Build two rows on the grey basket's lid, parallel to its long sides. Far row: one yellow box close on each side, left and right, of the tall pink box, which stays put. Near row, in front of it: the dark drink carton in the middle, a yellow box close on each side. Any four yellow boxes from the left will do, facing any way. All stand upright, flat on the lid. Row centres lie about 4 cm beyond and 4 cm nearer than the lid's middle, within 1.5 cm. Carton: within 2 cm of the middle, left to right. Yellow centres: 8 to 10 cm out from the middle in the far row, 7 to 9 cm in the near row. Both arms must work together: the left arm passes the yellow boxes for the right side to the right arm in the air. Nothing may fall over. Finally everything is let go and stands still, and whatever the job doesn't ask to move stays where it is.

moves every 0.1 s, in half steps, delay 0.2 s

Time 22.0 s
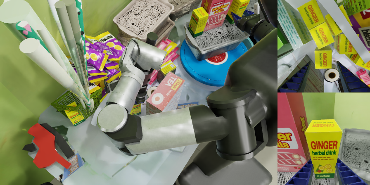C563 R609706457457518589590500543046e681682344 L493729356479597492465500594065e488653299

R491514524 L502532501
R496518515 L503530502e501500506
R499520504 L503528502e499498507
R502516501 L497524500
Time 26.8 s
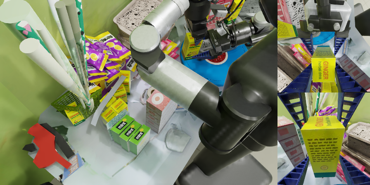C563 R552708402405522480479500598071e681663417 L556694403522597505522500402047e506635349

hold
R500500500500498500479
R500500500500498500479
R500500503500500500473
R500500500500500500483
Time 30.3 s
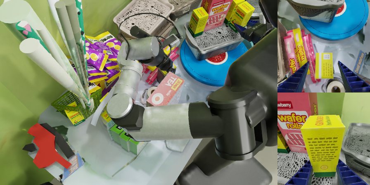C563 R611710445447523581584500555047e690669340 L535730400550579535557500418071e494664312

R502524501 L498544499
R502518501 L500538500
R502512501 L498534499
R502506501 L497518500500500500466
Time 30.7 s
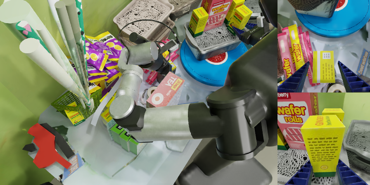C563 R611715445446523581584500555047e688671339 L535737400551579535557500418071e495667312

L498506499500500500466
L500500500500500500479
L500500500500500500490
L500500500500500500490
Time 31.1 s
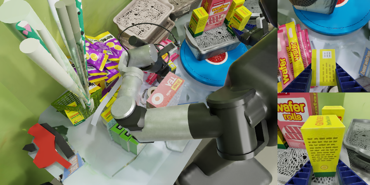C563 R611716445447523581584500555047e687672338 L535740400551579535557500418048e496668312

L500500500500500500490
R500502500499500502514 L510482500
R500502500499500502512 L520464501
R513500480500500500508 L532430508
R528498458 L541406509
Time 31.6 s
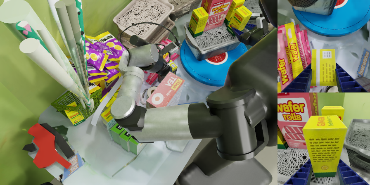C563 R611716445446523581584500555054e686671337 L536739399551579534557499418048e495667313

R541502448497492498512 L541384522502506501490
R545500446495482496512 L539378528500508500490
R542502457495474496520 L537374540502506501490e505464558
R536504465494470495515 L539378541500508500490e512464566
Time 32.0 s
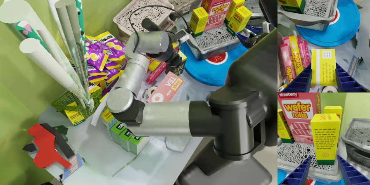C563 R616715436442523578580500560067e684666329 L544719401552579532555497417048e493660317

R522504482497484495508 L557388550503508500490
R509504495 L571402556502506501490
L595436557503504500490
L606464563506502499490
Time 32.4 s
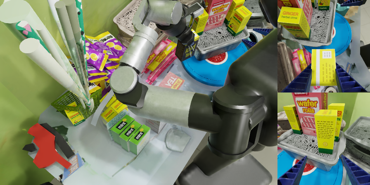C563 R621715431432526568571500571084e689658329 L555696410553580529551497414048e497652331

Re509494507 L611492563
Re509494507 L609504566504500501490e580508576
L602514561e580510566
L597512554
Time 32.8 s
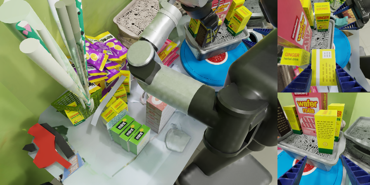C563 R621715431432526568571500571084e690657329 L577691423554579530549499413048e508648348

L571510546
L551508533
L522504520
L507498508
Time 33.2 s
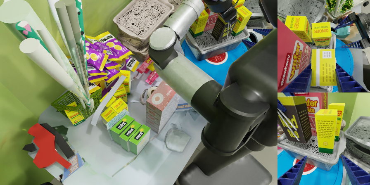C563 R621715430432526568571500571084e690657329 L595694432554579530549499413048e523649359

L498496506
L499496504
L500496503
L500496503
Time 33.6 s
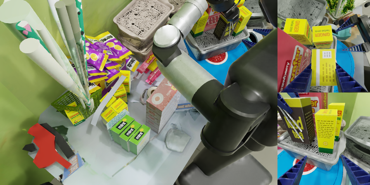C563 R621715430432526568571500571084e690657330 L597694434553579530550499413048e526649361

L500496503
L499496502
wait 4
L502514501
L502530501
L502538497
L504532495
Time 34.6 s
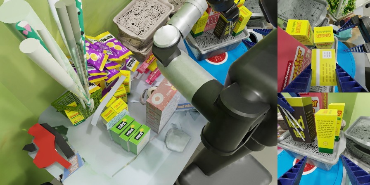C563 R621715430432526568571500571084e690657330 L597695434553579531550500413048e525649360

L502524497e494496498
L502518497e493488499
L497510500
L498504499
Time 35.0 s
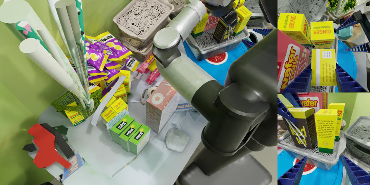C563 R621715430432526568571500571084e690657330 L597700434554579531550499413048e525651360

hold
hold
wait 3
L501504498500500500514
L501504498500500500514
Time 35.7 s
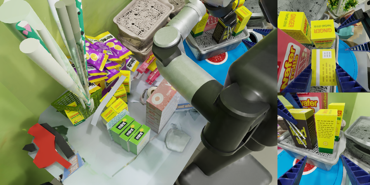C563 R621715430432526568571500571084e690657330 L597701434554579530550500413048e525650360

L482490488500500500510
L461476479
L436456467500496500500
L427446457500492500500e430472457
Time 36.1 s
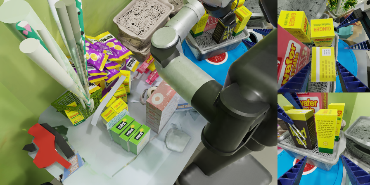C563 R621715430432526568571500571084e690657330 L595700433554579531550500413060e522649358

L408444452500484500500e419474441
L397446446502480501500
L387460446500468500500
L383474448500458500500
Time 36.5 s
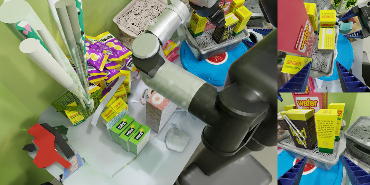C563 R621715430432526568571500571084e690657330 L577688424550578536558500418060e507644347

L378498454502446501500
L380512461500438500500e456514404
L395532465498436499500e472526422
L403544471500432497500
